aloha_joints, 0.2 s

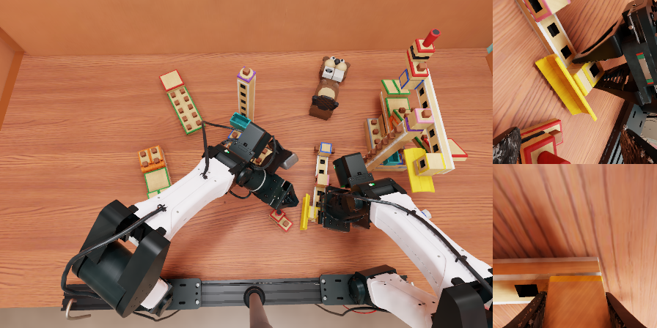R joints 12 77 36 -45 -15 113, 186 -167 36, 1 26 -97, -98 19 4, 31. L joints -37 101 64 -34 44 -4, 222 -66 107, -22 -70 -68, -57 -47 67, 69. Camera 60 34 796, 34 -1 -94, -3 -100 0
[-0.651, 1.758, 1.121, -0.590, 0.764, -0.068, 0.72, 0.209, 1.337, 0.622, -0.794, -0.257, 1.976, 0.32]

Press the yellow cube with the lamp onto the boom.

[-0.651, 1.758, 1.121, -0.590, 0.764, -0.068, 0.72, 0.210, 1.337, 0.622, -0.794, -0.257, 1.978, 0.60]
